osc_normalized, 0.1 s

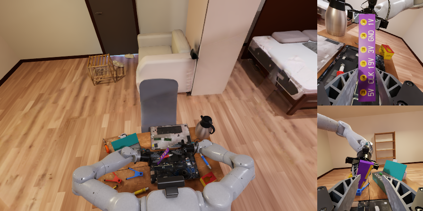R 374 -67 221, 2 100 5, 100 -2 -9, 37. L 334 34 168, -1 -92 -38, -94 -12 32, 29. Camera -90 41 1251, 66 -3 -75, -9 -100 -3

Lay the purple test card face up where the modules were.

[0.000, -0.033, -0.027, -0.077, -0.094, 0.005, 0.13, -0.014, 0.010, -0.048, 0.114, -0.026, -0.024, 1.00]
